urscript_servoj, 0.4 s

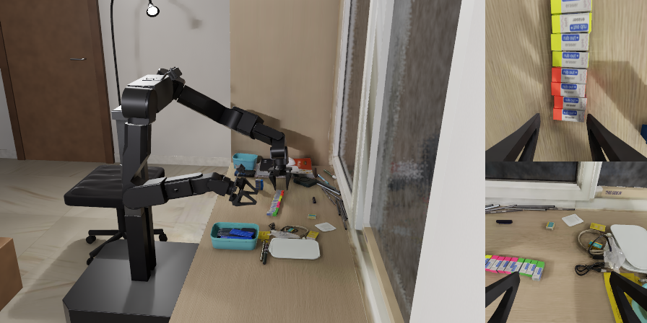R joints 4 6 -1 -106 -4 0 32, 446 -236 105, 94 -1 -34, 0 -100 3, 99. L joints 61 -9 -67 40 19 -62 -40, 550 48 25, 9 -20 -98, -98 14 -12, 50. Camera 545 -1772 813, -9 94 -34, 100 9 0
servoj([0.0615, 0.1013, -0.0149, -1.8475, -0.0754, 0.0060, 0.5572]) # right
rq_move(3) # right
servoj([1.0572, -0.1557, -1.1758, 0.7049, 0.3380, -1.0765, -0.6904]) # left
rq_move(127) # left

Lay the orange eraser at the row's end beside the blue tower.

servoj([0.0623, 0.1046, -0.0181, -1.8443, -0.0795, 0.0078, 0.5534]) # right
servoj([1.0454, -0.1521, -1.1795, 0.6971, 0.3357, -1.0722, -0.6873]) # left
rq_move(128) # left
